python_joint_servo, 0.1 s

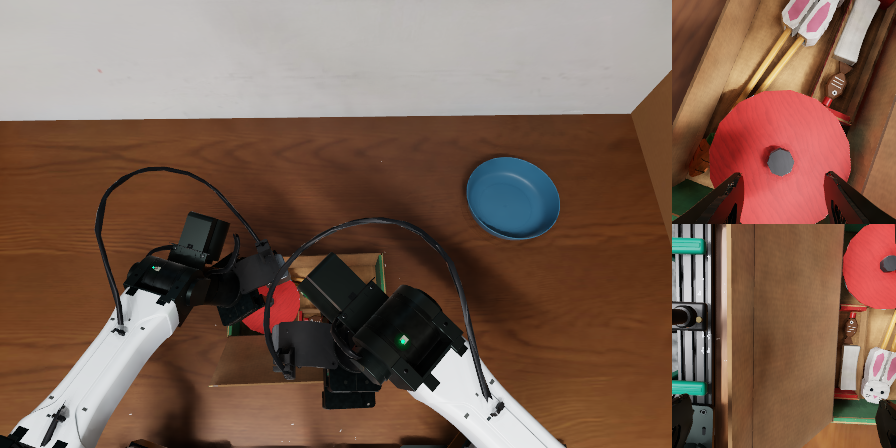R joints 46 81 91 -87 -12 -43, 159 -36 258, -1 30 -95, 100 2 0, 89. L joints -19 86 63 -49 24 45, 287 88 136, 15 -46 -88, -93 -38 3, 39. Camera 78 -32 896, 41 -2 -91, -2 -100 1
right.servo_j([0.811, 1.415, 1.580, -1.510, -0.216, -0.757])
right.gripper.move(0.089)
left.servo_j([-0.334, 1.504, 1.098, -0.851, 0.414, 0.782])
left.gripper.move(0.039)

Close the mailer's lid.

right.gripper.move(0.090)
left.servo_j([-0.332, 1.473, 1.121, -0.858, 0.414, 0.784])
left.gripper.move(0.040)
